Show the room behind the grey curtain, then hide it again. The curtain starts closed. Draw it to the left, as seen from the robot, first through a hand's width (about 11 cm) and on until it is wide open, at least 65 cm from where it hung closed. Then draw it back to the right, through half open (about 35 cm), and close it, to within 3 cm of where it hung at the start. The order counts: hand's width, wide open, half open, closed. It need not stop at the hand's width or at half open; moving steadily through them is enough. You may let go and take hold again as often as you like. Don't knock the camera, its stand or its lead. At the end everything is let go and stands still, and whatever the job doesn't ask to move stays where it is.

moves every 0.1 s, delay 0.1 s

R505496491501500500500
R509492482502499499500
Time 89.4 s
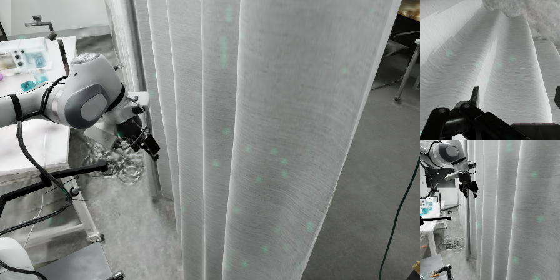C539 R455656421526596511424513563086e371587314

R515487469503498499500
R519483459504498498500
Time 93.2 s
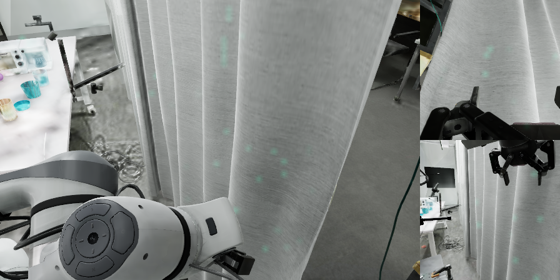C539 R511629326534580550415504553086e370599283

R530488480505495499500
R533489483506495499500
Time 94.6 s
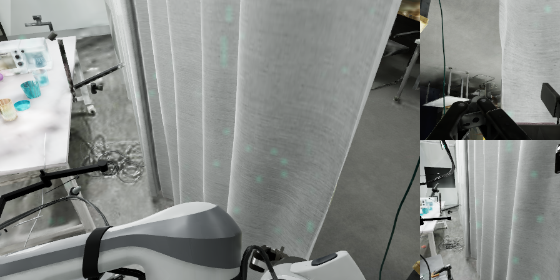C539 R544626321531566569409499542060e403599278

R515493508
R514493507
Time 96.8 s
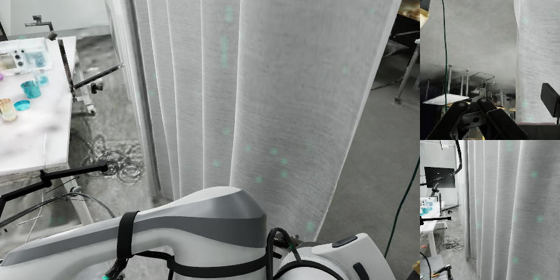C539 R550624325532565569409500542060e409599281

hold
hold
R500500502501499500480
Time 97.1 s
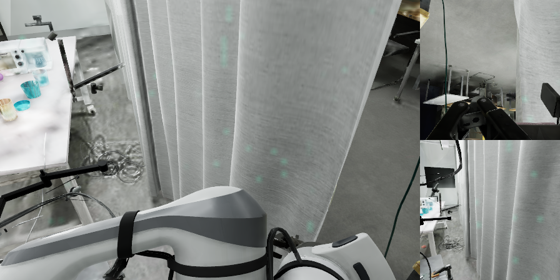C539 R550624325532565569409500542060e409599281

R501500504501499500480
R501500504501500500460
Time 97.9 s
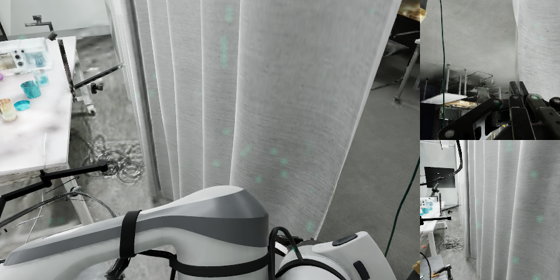C539 R550624326531564570409499541004e410599281

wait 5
R497500509
R493500520
R488500534
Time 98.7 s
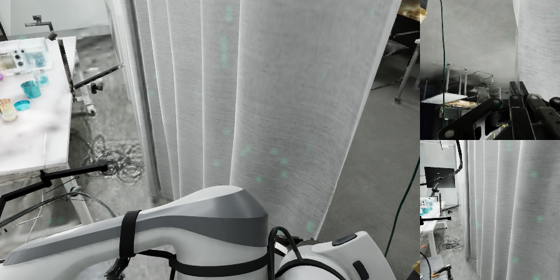C539 R550624327532564570409500542003e409598281

R483500546
R483500548
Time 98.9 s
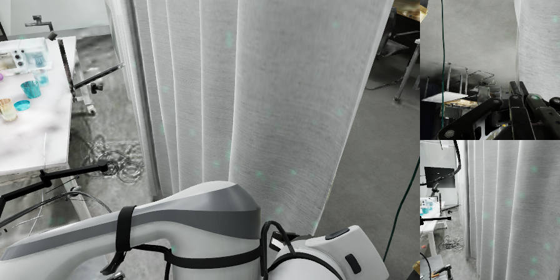C539 R548624331533564569409502541004e407598281

R481500551
R481500551
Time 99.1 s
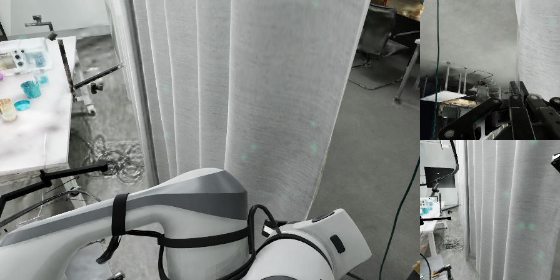C539 R546624337533564569409502541004e405597282

R481500553
R485500543
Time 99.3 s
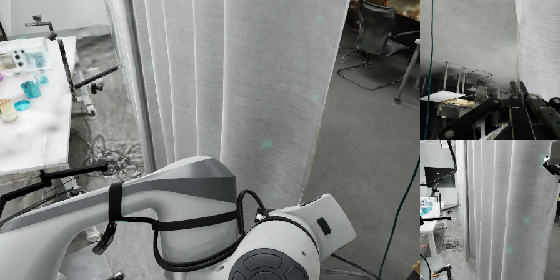C539 R544624344532564570409502541004e403596282

R484500543
R484500544501502502497
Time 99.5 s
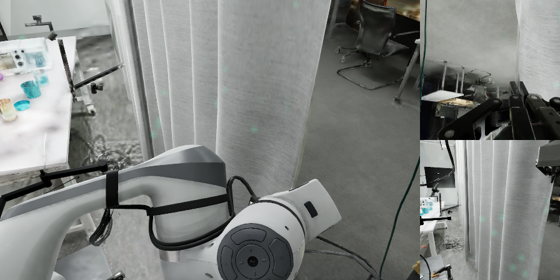C539 R541624350532564570409502540004e402596283

R483500548501502502497
R486500541501502502497
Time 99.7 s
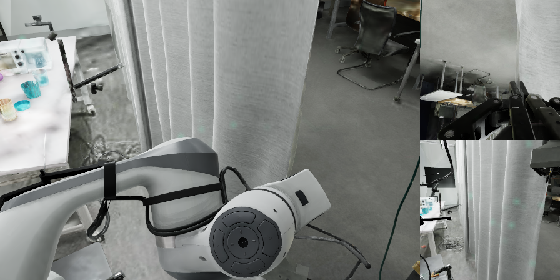C539 R539624355532564570409502540004e401595284

R485500542501502503497
R485500543501502503497
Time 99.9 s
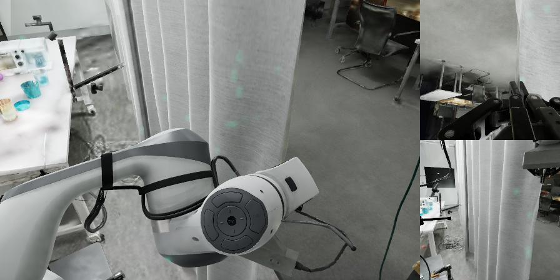C539 R537624361532564570409502540004e400594285

R483500547501502502497
R486500539501502502497
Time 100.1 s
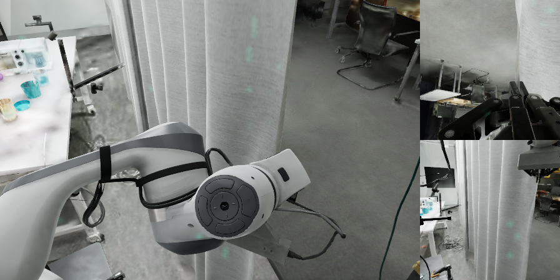C539 R535624367532564570409502540004e400594286

R485500541501502502497
R485500542501502502497
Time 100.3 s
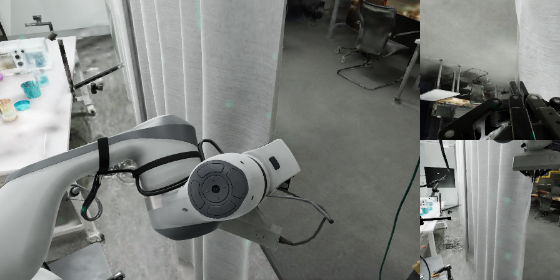C539 R533624373532564570408502540004e399593287

R484500546500502502497
R487500539500502502497
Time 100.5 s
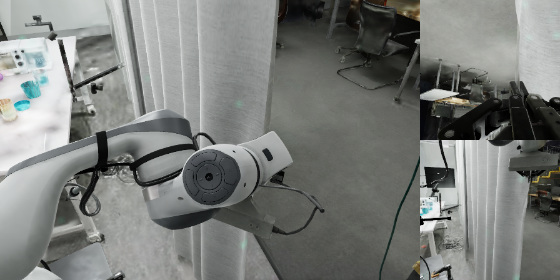C539 R531624378532564570409502540004e399593288

R486500540500502503497
R485500542500502503497
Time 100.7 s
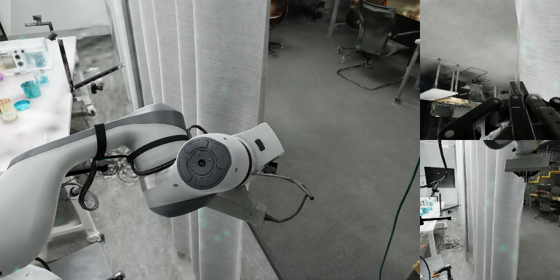C539 R529624384532564570409502540004e399592290

R484500545500502502497
R487500538
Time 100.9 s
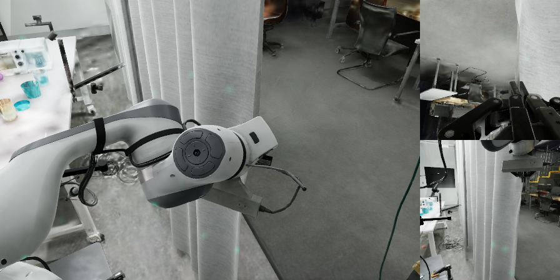C539 R527624389532564570409502540004e399591291

R486500540
R485500542
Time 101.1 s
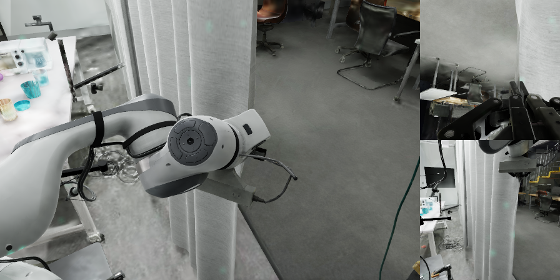C539 R525624395533564570409502541004e399590293

R484500547
R486500540
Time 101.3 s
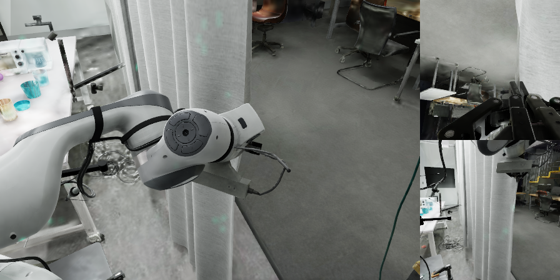C539 R523624400533564570409502541004e399589295

R485500542
R484500544
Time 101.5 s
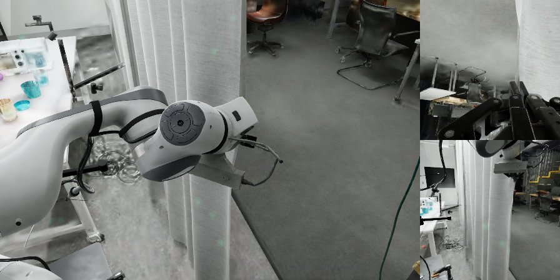C539 R521624406533564569409502541004e399589297

R483500548
R486500541
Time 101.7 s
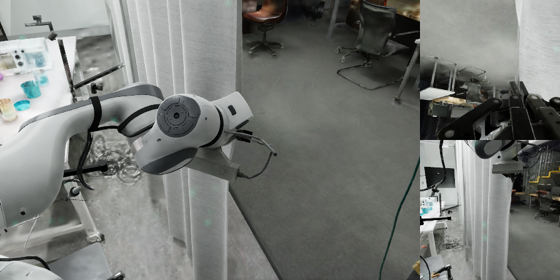C539 R519624411533564569409502541004e400588300

R485500543
R484500545501501503497
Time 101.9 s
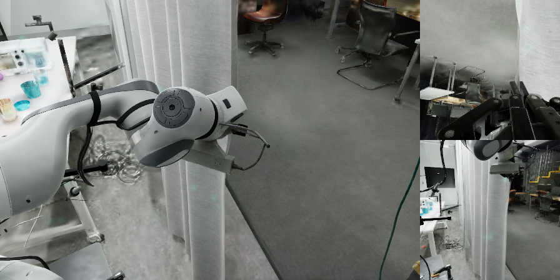C539 R516624417533564569409502541004e400587302

R483500548500501503497
R486500541500500503497
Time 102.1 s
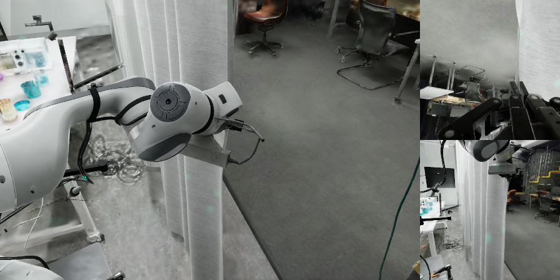C539 R515624422534563570409502542004e400587304

R485500544500500503497
R484500546500500503497
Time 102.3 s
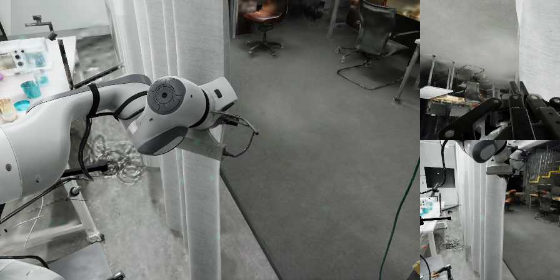C539 R513624428533563570409502541004e401586307

R482500550500500503497
R485500543500500503497
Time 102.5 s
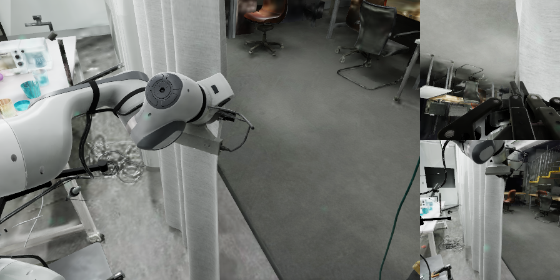C539 R511624433533563570409502541004e401585310

R484500545499500503497
R483500547499501503497
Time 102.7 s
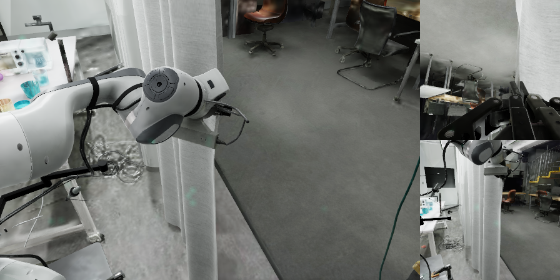C539 R508624439533563570409502541004e402585313

R482500551499501503497
R485500543499501503497
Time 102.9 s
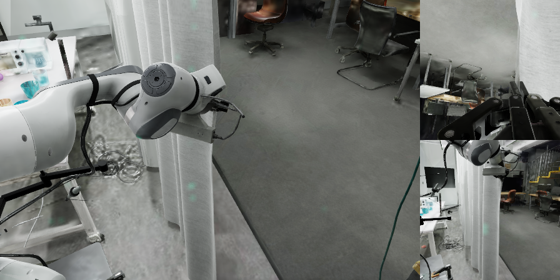C539 R506624444533563570409502541004e402585317

R484500545499500503497
R483501547499500503497
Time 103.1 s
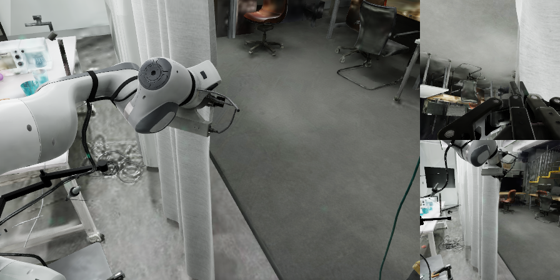C539 R504624450533563570409502541004e402584320

R482501550499500503497
R485501543499500503497
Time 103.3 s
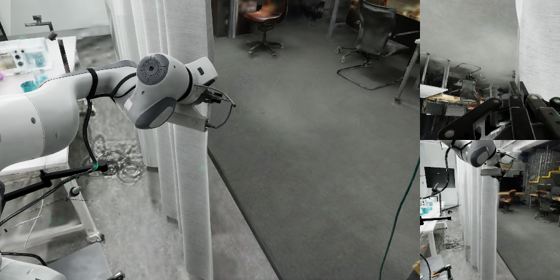C539 R502624455533563570409502541004e403584324

R484501545499500503497
R483501547499501503497
